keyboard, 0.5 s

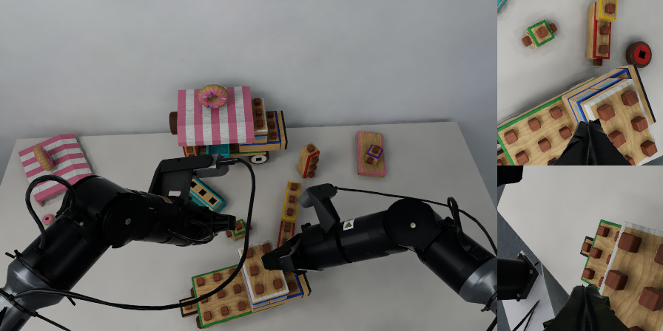R 36 574 192, -76 64 2, 57 66 49, 0. L -59 547 233, 41 87 27, 91 -38 -14, 0. Camera 800, 0 84 54, 100 0 0

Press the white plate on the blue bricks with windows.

R> d3 f20 w3 e1 L> d30 f21 s18 k13 q14 l6
